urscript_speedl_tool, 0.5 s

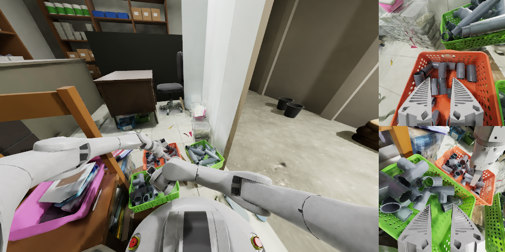R -171 681 395, -21 85 48, 58 -29 76, 66. L -180 694 633, 32 83 44, 48 26 -84, 66. Base. Camera 759, 0 55 84, 100 0 0

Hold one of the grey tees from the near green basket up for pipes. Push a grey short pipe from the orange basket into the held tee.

speedl(in_tool([0.003, -0.003, 0.011, -0.02, 0.01, -0.01]), a=5) # right
rq_move(162) # right
speedl(in_tool([0.007, 0.010, 0.009, -0.01, -0.02, 0.01]), a=5) # left
rq_move(165) # left
set_base([0.000, 0.000, 0.000])
